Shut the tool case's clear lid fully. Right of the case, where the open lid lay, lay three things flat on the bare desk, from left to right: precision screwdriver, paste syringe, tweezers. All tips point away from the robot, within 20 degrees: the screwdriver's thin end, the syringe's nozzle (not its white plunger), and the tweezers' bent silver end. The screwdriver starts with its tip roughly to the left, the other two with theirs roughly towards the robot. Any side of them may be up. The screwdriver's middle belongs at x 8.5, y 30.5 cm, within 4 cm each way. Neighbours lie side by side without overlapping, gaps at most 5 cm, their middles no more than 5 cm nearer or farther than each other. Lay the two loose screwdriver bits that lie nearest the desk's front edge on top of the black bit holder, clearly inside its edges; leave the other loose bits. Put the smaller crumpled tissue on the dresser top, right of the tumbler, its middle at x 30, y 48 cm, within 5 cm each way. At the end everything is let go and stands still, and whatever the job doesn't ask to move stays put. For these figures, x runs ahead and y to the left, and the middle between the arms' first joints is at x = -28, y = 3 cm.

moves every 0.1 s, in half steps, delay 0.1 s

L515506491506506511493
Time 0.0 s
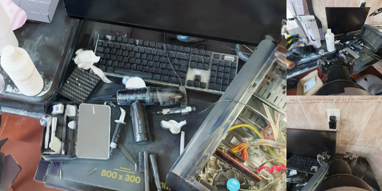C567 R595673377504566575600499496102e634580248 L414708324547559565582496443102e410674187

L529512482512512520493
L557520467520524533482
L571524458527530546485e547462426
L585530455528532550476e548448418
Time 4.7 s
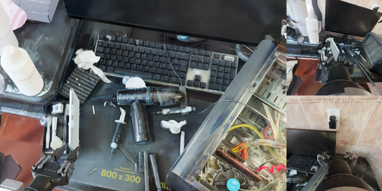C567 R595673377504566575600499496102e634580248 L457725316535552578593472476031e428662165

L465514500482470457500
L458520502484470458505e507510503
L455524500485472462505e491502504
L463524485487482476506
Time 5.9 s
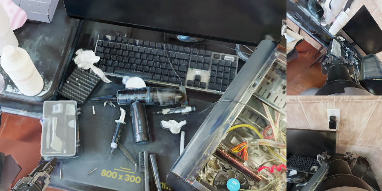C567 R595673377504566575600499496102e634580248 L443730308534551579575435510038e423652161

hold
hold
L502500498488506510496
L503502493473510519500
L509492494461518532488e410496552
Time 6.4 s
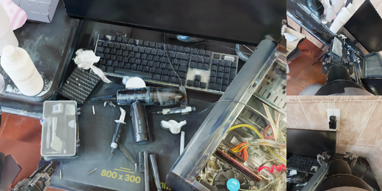C567 R595673377504566575600499496102e634580248 L442733306533559573578439514036e417651164

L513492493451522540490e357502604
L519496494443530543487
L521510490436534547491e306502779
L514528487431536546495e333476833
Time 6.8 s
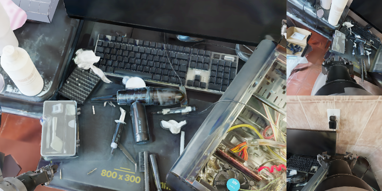C567 R595673377504566575600499496102e634580248 L444735302523587544592465520022e394650187

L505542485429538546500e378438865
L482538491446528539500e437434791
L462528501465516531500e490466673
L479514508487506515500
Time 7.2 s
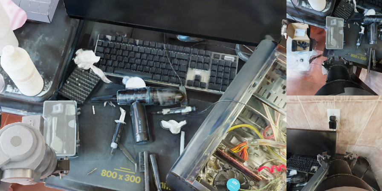C567 R595673377504566575600499496102e634580248 L447742298507600504599493509019e374645239

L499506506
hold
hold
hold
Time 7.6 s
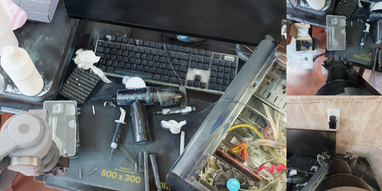C567 R595673377504566575600499496102e634580248 L445744298503600500600497507019e375646246

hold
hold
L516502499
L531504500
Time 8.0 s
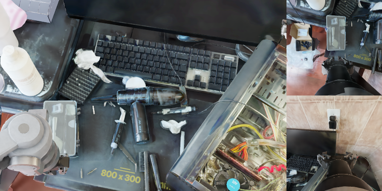C567 R595673377504566575600499496102e634580248 L446744299503600500600497507019e375647246

L553504498e520534529
L563504500e526538540
L553504498
L540502498
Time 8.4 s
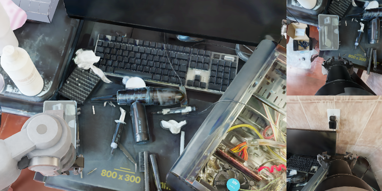C567 R595673377504566575600499496102e634580248 L455745298502600500600498508019e379654251

L518500501e505500517
L506500501e497486515
hold
hold
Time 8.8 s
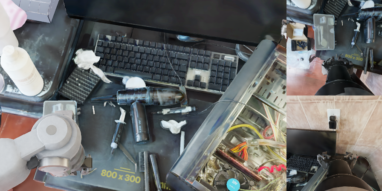C567 R595673377504566575600499496102e634580248 L459745298503600500600497507019e381657253

L500504500
L500508500
L500508500e492474520
L502508498e489466527
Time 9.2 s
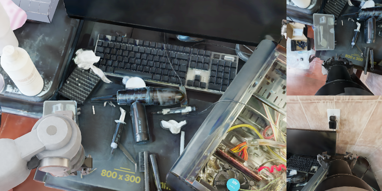C567 R595673377504566575600499496102e634580248 L459746298503600500600497507019e381656254

L496506501
L498506500
L498506502
L498506500e494472522
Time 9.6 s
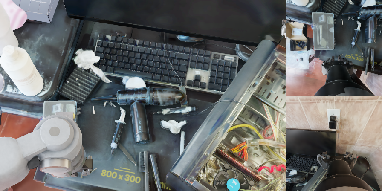C567 R595673377504566575600499496102e634580248 L459747298503600500600497507019e380652257

L500506500e493466526
L500500500
hold
hold
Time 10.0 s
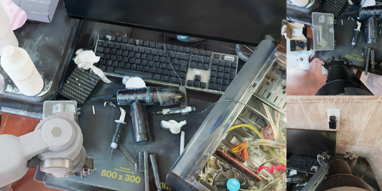C567 R595673377504566575600499496102e634580248 L459747299503600500600497507019e380649260

hold
L498502498
L496506499
L498504498500500500481
L498504498500500500481e497488505
L499504496500500500490e497488507
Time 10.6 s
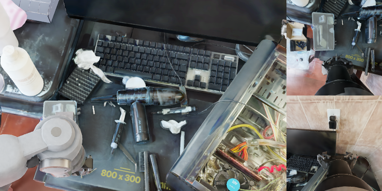C567 R595673377504566575600499496102e634580248 L459747299503600500600497507007e379648260

hold
hold
hold
L498490498
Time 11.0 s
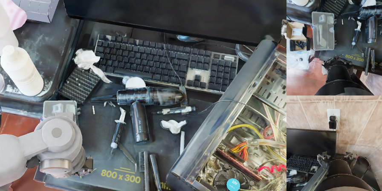C567 R595673377504566575600499496102e634580248 L459748298503600500600497507003e379647261

L498478498
L500460502
L503450504
L503468506e494474509
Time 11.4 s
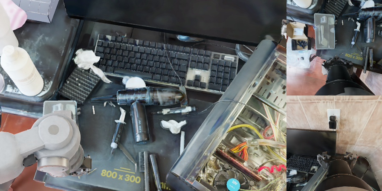C567 R595673377504566575600499496102e634580248 L458743298503600499600497508003e378645261

L503488504e498482509
hold
hold
hold
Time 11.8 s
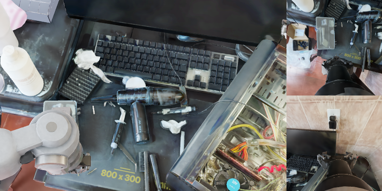C567 R595673377504566575600499496102e634580248 L459740298503600500600497507003e378642263

L502478500500504500498
L500456500500508500498
L495452548502526500498
L488458590502542500498
L481478626502546500498e517400588
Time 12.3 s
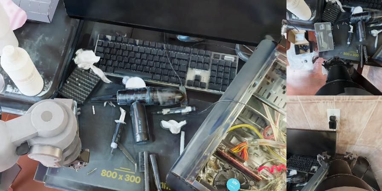C567 R595673377504566575600499496102e634580248 L458732303503600499600497492003e378639265

L465490651507534503498e540264637
L467500604501536504498e566218644
L438496646501550506498e630152663
L406492691504562509498e695118669
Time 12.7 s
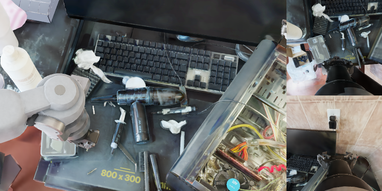C567 R595673377504566575600499496102e634580248 L468732313509600498596490473003e384629280

L356482741507572517498e735122657
L301466792513578526498e740160628
L261468818518580531498e726226600
L244470835522580532498e701308574
